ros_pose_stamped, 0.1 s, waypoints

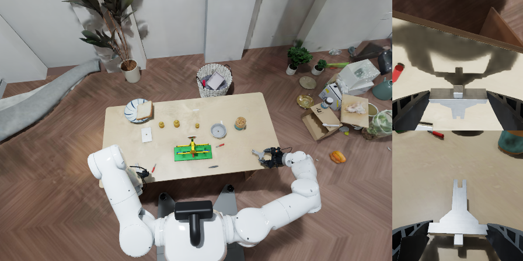R 409 -458 38, 41 57 -71, 82 -57 2, 65. L 334 335 38, 49 12 -86, -33 94 -5, 65. Camera 1 -6 1289, 44 -2 -90, -5 -100 0
right_pose: {position: {x: 0.4094, y: -0.4584, z: 0.0375}, orientation: {x: -0.820, y: -0.430, z: -0.339, w: 0.167}}
right_gripper: {position: 0.0648}
left_pose: {position: {x: 0.3343, y: 0.3351, z: 0.0376}, orientation: {x: -0.169, y: 0.951, z: 0.018, w: 0.259}}
left_gripper: {position: 0.0650}

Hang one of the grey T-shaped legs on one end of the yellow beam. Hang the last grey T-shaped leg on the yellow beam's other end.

right_pose: {position: {x: 0.4189, y: -0.4104, z: 0.0555}, orientation: {x: -0.783, y: -0.493, z: -0.338, w: 0.172}}
right_gripper: {position: 0.0242}
left_pose: {position: {x: 0.3496, y: 0.3324, z: 0.0528}, orientation: {x: -0.222, y: 0.950, z: -0.016, w: 0.218}}
left_gripper: {position: 0.0243}
